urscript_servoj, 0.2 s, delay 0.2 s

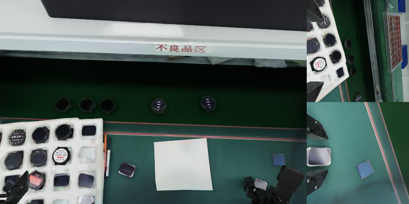R joints 40 -15 -21 -138 -63 59 -44, 252 -358 14, 46 -19 -87, -38 -92 0, 62. L joints 55 8 45 -159 24 49 -34, 266 331 198, 78 -22 -59, -25 -97 3, 108. Camera 167 -27 878, 38 1 -93, 4 -100 0
servoj([0.6970, -0.2610, -0.3632, -2.4008, -1.0989, 1.0296, -0.7613]) # right
rq_move(110) # right
servoj([0.9543, 0.1311, 0.7849, -2.7809, 0.4136, 0.8522, -0.5973]) # left
rq_move(0) # left

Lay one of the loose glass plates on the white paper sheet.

servoj([0.7197, -0.3278, -0.3144, -2.3651, -1.1178, 0.9326, -0.7748]) # right
rq_move(112) # right
